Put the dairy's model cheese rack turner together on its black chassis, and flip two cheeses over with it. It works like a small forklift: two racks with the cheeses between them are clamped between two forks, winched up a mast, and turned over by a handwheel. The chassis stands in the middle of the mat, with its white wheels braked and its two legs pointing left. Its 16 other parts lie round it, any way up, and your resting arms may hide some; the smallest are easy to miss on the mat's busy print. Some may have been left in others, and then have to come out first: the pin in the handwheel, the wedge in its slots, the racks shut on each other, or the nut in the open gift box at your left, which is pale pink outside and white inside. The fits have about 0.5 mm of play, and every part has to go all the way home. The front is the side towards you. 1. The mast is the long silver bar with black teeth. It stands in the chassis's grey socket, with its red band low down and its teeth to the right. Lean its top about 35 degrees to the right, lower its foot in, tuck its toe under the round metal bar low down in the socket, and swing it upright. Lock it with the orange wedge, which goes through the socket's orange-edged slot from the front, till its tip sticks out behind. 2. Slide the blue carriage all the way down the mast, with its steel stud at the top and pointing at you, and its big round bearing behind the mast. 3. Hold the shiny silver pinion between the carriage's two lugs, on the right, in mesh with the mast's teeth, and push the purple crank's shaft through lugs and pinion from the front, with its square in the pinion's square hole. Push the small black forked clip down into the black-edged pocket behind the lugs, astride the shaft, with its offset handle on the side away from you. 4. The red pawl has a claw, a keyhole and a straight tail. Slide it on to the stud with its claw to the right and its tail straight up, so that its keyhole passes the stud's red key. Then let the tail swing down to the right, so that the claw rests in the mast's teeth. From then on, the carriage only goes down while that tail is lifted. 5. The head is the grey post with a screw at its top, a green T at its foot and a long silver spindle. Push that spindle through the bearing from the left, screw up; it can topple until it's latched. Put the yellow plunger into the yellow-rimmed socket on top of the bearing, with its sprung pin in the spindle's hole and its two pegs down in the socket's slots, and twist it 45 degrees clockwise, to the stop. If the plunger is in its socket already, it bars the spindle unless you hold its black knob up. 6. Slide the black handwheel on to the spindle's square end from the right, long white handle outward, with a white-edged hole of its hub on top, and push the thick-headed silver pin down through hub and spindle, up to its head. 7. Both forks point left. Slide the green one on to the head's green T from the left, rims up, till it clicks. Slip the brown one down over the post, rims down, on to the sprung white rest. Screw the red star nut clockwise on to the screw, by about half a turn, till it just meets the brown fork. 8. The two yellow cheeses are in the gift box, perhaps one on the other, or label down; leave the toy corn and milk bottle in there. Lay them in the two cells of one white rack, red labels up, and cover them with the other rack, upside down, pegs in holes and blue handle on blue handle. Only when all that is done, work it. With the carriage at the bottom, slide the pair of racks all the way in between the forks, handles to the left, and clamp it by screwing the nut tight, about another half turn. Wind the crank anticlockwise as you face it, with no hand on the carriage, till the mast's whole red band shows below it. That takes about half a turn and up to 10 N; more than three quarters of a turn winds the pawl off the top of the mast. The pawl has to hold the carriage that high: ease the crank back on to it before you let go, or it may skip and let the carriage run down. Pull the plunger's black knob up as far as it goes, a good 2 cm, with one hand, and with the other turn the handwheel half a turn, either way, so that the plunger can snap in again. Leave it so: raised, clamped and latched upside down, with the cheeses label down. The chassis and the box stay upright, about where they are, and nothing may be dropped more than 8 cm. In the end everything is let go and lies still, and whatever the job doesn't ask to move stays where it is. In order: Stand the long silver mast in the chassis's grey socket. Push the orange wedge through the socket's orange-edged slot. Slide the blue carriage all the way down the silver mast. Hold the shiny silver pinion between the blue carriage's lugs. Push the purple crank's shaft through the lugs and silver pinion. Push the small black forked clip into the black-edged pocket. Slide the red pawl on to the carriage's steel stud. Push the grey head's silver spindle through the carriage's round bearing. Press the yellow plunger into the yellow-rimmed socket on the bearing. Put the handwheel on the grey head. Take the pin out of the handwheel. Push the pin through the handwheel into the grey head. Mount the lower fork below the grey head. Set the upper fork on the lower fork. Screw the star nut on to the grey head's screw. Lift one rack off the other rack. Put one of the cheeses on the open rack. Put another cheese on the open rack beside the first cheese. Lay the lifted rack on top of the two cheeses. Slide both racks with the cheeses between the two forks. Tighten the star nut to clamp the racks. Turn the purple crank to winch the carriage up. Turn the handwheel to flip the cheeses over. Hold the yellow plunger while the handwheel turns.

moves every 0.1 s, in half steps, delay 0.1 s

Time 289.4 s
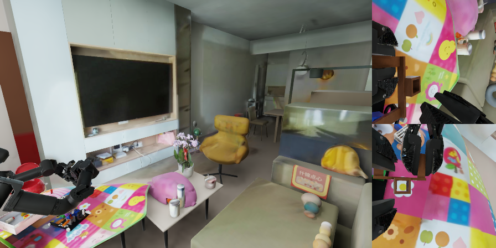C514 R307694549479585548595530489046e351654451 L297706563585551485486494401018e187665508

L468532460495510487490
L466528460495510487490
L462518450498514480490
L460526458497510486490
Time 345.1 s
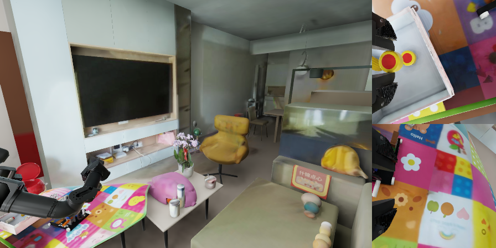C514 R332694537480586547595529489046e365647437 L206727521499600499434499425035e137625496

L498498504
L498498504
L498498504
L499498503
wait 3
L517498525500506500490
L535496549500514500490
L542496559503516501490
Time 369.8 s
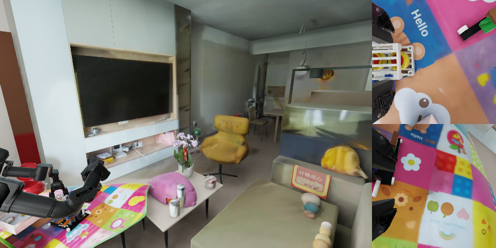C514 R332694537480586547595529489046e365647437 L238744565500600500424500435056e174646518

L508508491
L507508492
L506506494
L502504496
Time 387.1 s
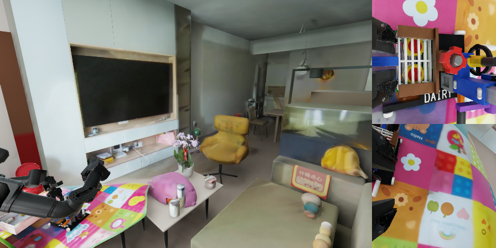C514 R332694537480586547595529489046e365647437 L266740535548585479469495405025e167663503

L482472508
L479462512
L480462509
L490476506
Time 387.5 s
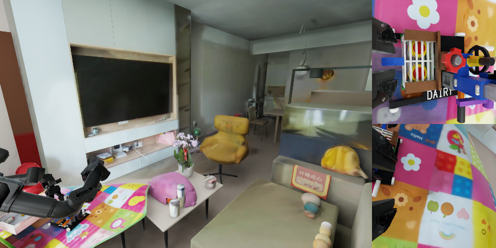C514 R332694537480586547595529489046e365647437 L262733537548585479469495405025e165661503

L497492502
hold
hold
L505458497498496501500
L510416497498494501500
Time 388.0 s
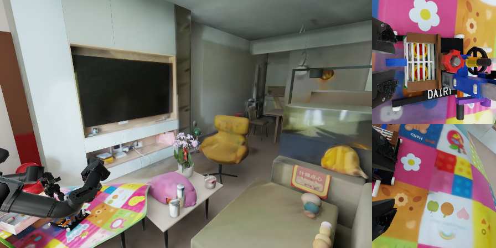C514 R332694537480586547595529489046e365647437 L261730536547586479470493405025e164659504

L525406500503490501500
L530424497503484505500
L545450486501478506500
L554466486501474506500
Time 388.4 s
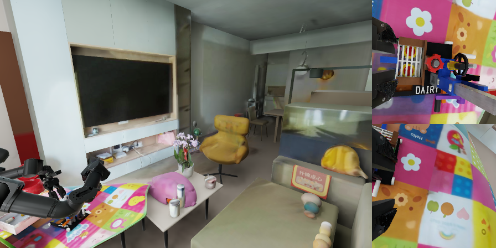C514 R332694537480586547595529489046e365647437 L266715536546588486483494402025e170658507

L560484480500470509514
L562492483501468511514
L560502480500472509510
L548504487500474509500
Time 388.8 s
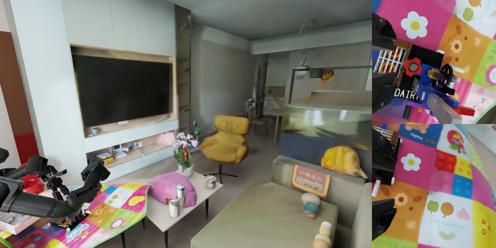C514 R332694537480586547595529489046e365647437 L277715533543590495502494400037e183661511

L540504489500474509500e547456542
L537506484499478507500e547476526
L532508487498482505500e540490514
L524512489498488504500e531498506
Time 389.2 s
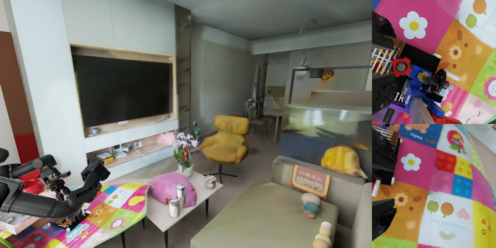C514 R332694537480586547595529489046e365647437 L283717532539592502516495401038e189657516

L514514492498492504500
L509512495499494503500
L509510492e502488508
L506510494498496501500e496478514
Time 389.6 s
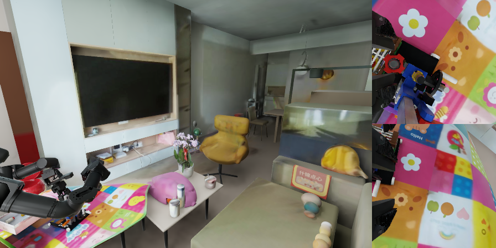C514 R332694537480586547595529489046e365647437 L286719530538592502520494402038e193657516

L501512502
L504512500501496502500
L504508500
L504504495e499482510
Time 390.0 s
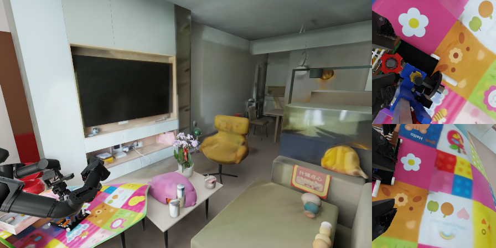C514 R332694537480586547595529489046e365647437 L286721531537593505523496403038e193655518

Le497480511
L496502505
L498500501
hold
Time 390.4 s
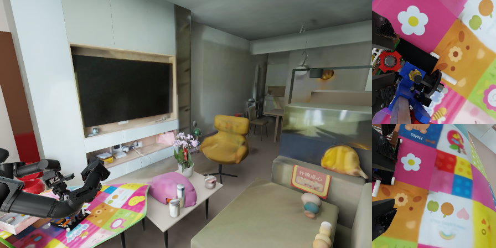C514 R332694537480586547595529489046e365647437 L286721530537593504523495403038e192653518

hold
hold
L497508499
L495514498498498501500
L492514498
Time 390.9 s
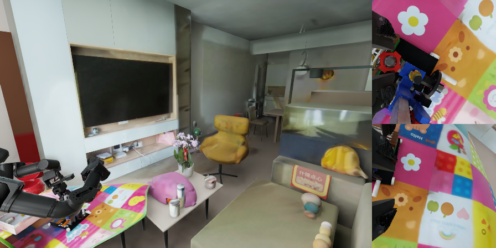C514 R332694537480586547595529489046e365647437 L286722530537593504523495403038e192653519

L497512499e494476513
L502510499e495472516
L499510503
L501510502
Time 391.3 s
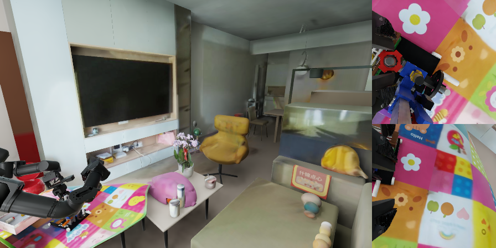C514 R332694537480586547595529489046e365647437 L286725530536593504524494403038e191651520

L501506502501500502462
L502500499500500500462e503492505
L502500499500502500469e500490504
L502500499500502500469
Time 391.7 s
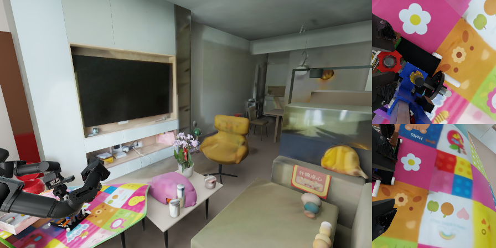C514 R332694537480586547595529489046e365647437 L286725530536593504524495403032e191650520

L502500499500500500469
L502500499499516498490
L502500499499532498490
L499500498502538499490
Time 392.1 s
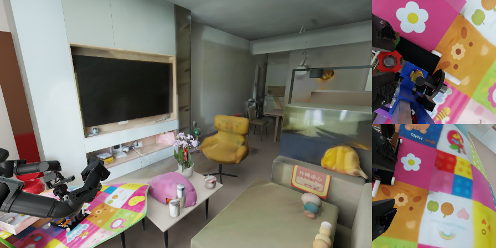C514 R332694537480586547595529489046e365647437 L286725530537593499513494401032e191647522

L499500498502538499490
L499500498502538499490
L499500498501540497490
L499500498501540497490
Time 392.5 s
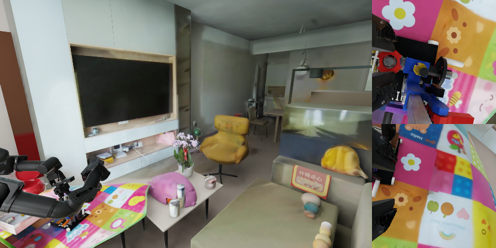C514 R332694537480586547595529489046e365647437 L286725530537592489485494401032e191640525

L499500498502538499490
L499502498502538499490
L499502498501540497490
L499502498501540497490
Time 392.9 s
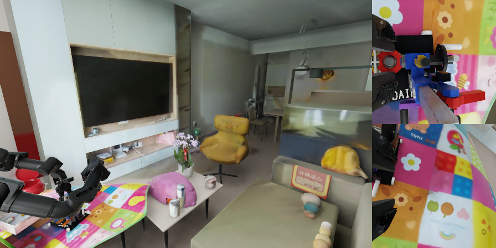C514 R332694537480586547595529489046e365647437 L286726529534592479458495410031e192634526

L499502498502538499490
L499502498500538500490
L499502498499538498490e512504500
L497502499501538497490e513508499
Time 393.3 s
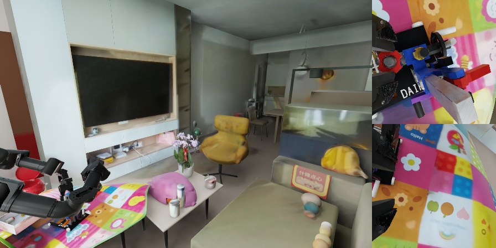C514 R332694537480586547595529489046e365647437 L286726529528591470434495425031e194632527

L499502498501538497490
L499502498500540500490
L497502499500538500490
L497500499501538497490
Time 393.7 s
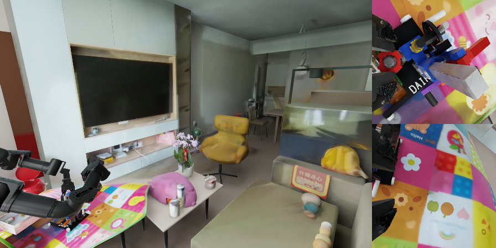C514 R332694537480586547595529489046e365647437 L286726529520591463416496446031e198633527

L497502499501538497490
L499502498500538500490
L499502498500538500490
L499500498500522500490e520514495
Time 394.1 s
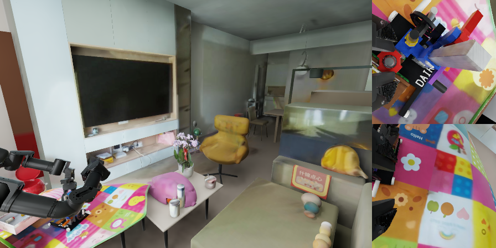C514 R332694537480586547595529489046e365647437 L285726529510591459404498471031e204634527

L497500499500506500490e502512496
hold
hold
L499500498500502500514
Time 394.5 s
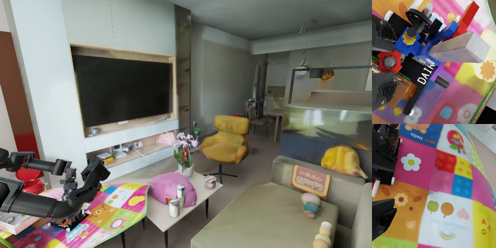C514 R332694537480586547595529489046e365647437 L285726529509591459404498473031e206636526

L499500498500502500509
L499500498500500500507
hold
hold
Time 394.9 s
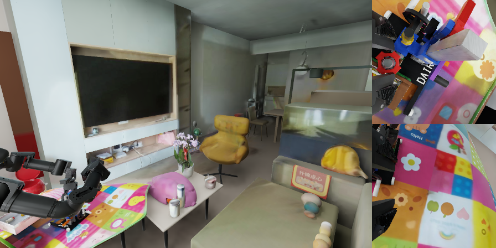C514 R332694537480586547595529489046e365647437 L285726528509591459403498474039e205635526

L498500504
hold
L499484503
L499468503
L502474503
L501490502
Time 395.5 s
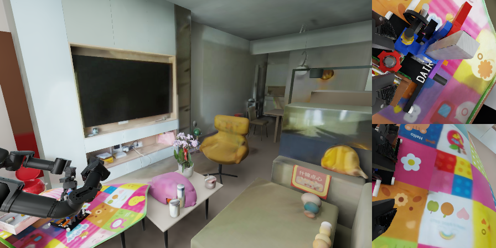C514 R332694537480586547595529489046e365647437 L285722529509591459404498474039e204634527

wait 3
L502500499
hold
L503500501500486500500
L503500501499472503500
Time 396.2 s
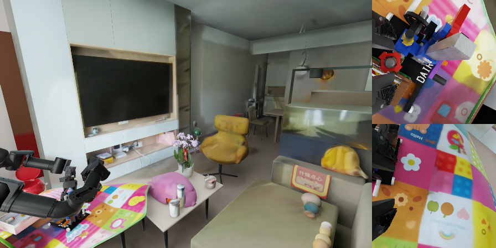C514 R332694537480586547595529489046e365647437 L286722529511591460405498470039e203634527

L500498500499466503500
L502496499500464500500
L502498499500466500500
L502498499501466502500
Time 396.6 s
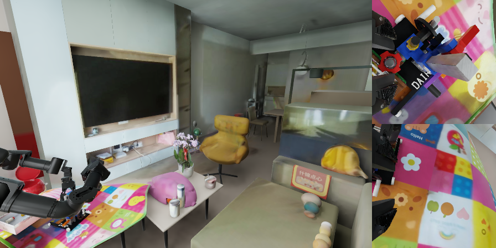C514 R332694537480586547595529489046e365647437 L286722529520591463416496446039e197633527

L502498499501466502500
L501498497498466501500e475516493
L501500497498466501500e477520492
L502502496500466500500
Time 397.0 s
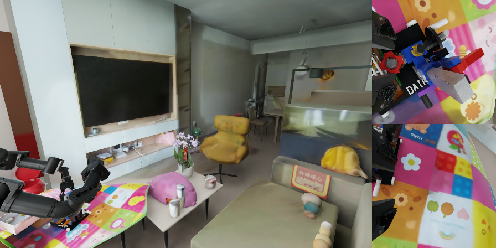C514 R332694537480586547595529489046e365647437 L286722530527591470433495426039e193634527

L502500496500466500500
L501500497498464501500
L501500497499464503500
L501498497499466503500
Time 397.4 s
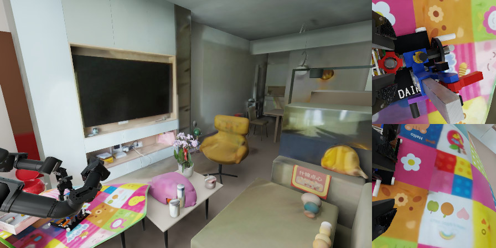C514 R332694537480586547595529489046e365647437 L286722530532592478455495411039e190638525

L502498496500468500500
L504500495500466500500
L502500495498466501500
L505498493497466499500
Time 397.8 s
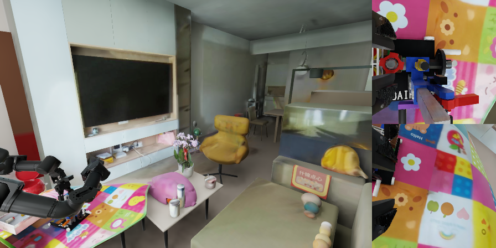C514 R332694537480586547595529489046e365647437 L285722531536593488479496402039e190644523

L506498494497466499500e510558473
L505500493498466501500
L507500492497464499500
L506500490497464499500
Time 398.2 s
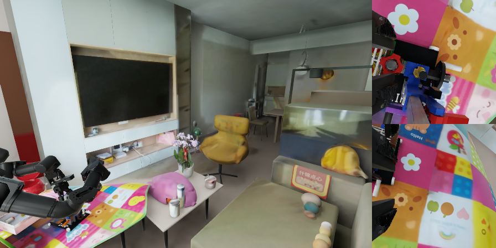C514 R332694537480586547595529489046e365647437 L286722531536593498504497400039e193654518

L503502494496464500500e514530480
L503500494496466500500
L502500499497480499500
L504504491495496498500
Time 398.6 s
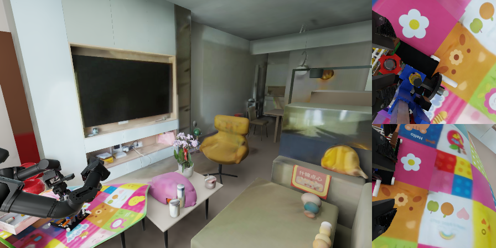C514 R332694537480586547595529489046e365647437 L286722530536593505525495403039e196660514

hold
hold
hold
hold
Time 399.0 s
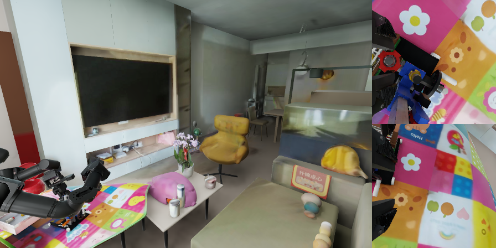C514 R332694537480586547595529489046e365647437 L286722530536593504525494403039e196662513

L496508500500496500500
L493512499500492500500
L492514493498494501500
L497512495e483480514
L503510498e482470522
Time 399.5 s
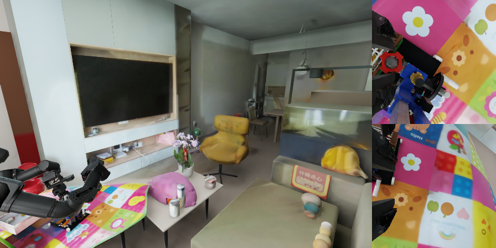C514 R332694537480586547595529489046e365647437 L286724529536593505529494405039e195662513

L498512504
L500512500
L500506500500500500461
L500502500500500500461e493488508
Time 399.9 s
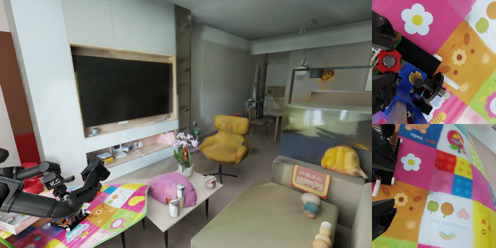C514 R332694537480586547595529489046e365647437 L286726530536593505529495404032e193659515

L500502500500500500469e493488508
L497502499500500500469
L499502498500500500469
L499502498500516500490
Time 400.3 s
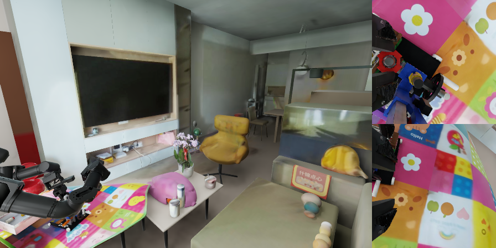C514 R332694537480586547595529489046e365647437 L286726530536593506529494404032e192656517

L499502498499534498490
L499502498501540497490
L499502498502540499490
L499502498502540499490e493440529
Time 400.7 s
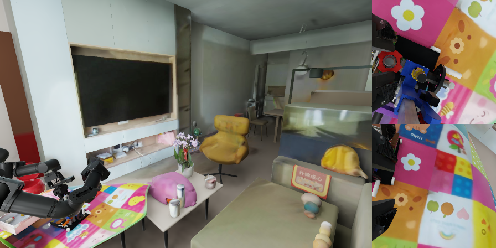C514 R332694537480586547595529489046e365647437 L286726530538592495503493400032e191649520

L499502498502540499490e495446524
L496502498502540499490
L498502497502540499490
L499502498501540497490
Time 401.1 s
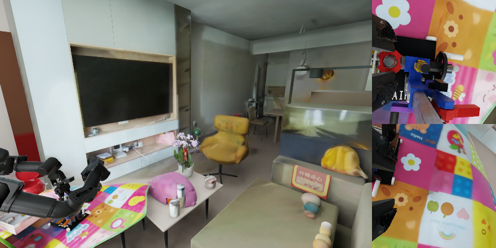C514 R332694537480586547595529489046e365647437 L286726530536592485475494403032e190640524

L499502498501540497490
L498502497501538497490
L498502497502538499490
L498502497502540499490
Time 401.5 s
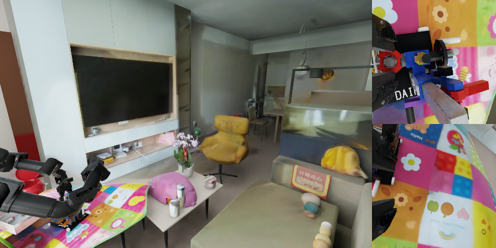C514 R332694537480586547595529489046e365647437 L286726529532591475449495414032e192636526

L498502497499540498490
L498502497499540498490e513504499
L498502497499540498490e515508498
L498504497499538498490
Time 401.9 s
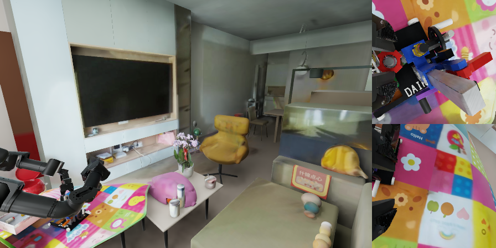C514 R332694537480586547595529489046e365647437 L286726529525591467426496433032e195635527

L498502497499538498490
L498502497499540498490
L498502497501540497490
L498502497501540497490
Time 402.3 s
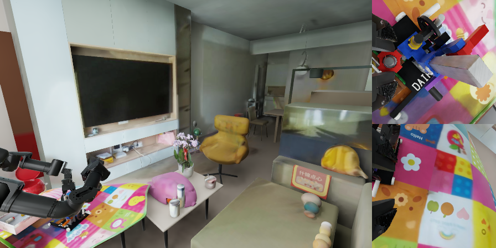C514 R332694537480586547595529489046e365647437 L285726529516591461410497457032e200636526

L498502497499540498490
L499502498500522500490
L499504498500506500490
L498504497
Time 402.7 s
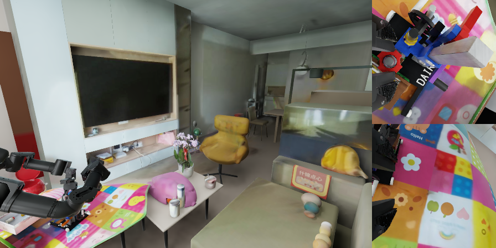C514 R332694537480586547595529489046e365647437 L285726529510591459404498472032e205636526

L498504497
L498504497
L498504497
L498504497
L498504497
L498502497
L498504497
L498504497
L498504497
L498504497
L498504497500502500514
L498504497500502500508
L498502497500502500506
hold
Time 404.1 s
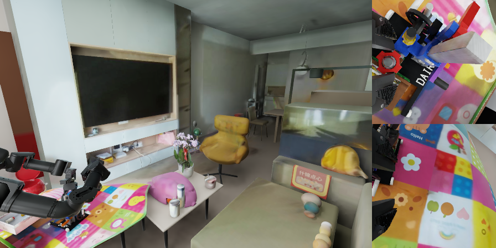C514 R332694537480586547595529489046e365647437 L285727528510591459404498473039e205636526

hold
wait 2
L501484502
L499468503
L502474503
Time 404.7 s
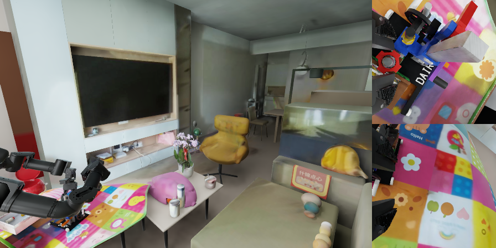C514 R332694537480586547595529489046e365647437 L285724528509591459404498473039e205636526

L502490503
hold
hold
R491502473502502496482 L508478502491494496486
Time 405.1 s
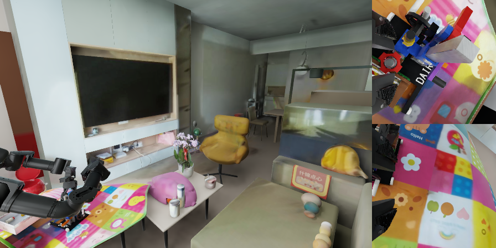C514 R332694537480586547595529489046e365648435 L285723529510591459404498473039e204634527

R485504444502506492482 L517458502482490492486
R477506428501506490486 L520452507481488490489
R473504428504504491495 L520454507481488490500
R475504427504504491500 L522454506479488491500
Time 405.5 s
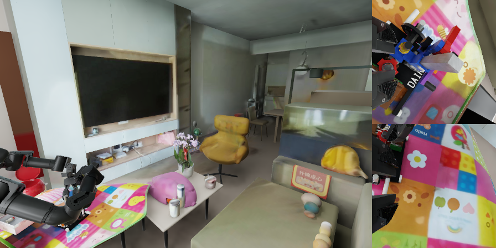C514 R329695525488586550596523484029e367650424 L289714529518583448406500466026e204635527

R476506429502506492500 L522454506479488491500
R470512432504506491500 L524452502479488491500
R465518435506506490500 L523450503478488490500
R463520438505504493500 L521454504481488490500
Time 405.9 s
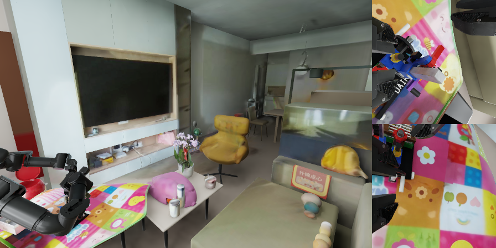C514 R324697512497585553596516479029e368652411 L293703530529573438409500458025e205635526

R462528446505504493500 L513476502490494494500
R460536449508506491500 L504494500
R453542449507506492500
R445544451509504492500
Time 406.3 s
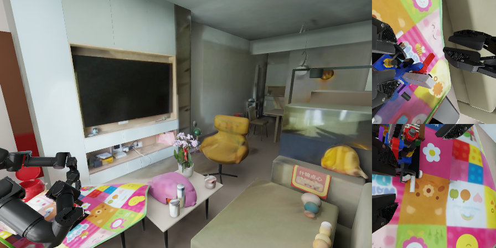C514 R318703502507581558596510475029e365656402 L295700531532570436410500456025e205636526

R439542461514504492500
R440540463510504497500
R436540472514504497500
R434538485521506493500
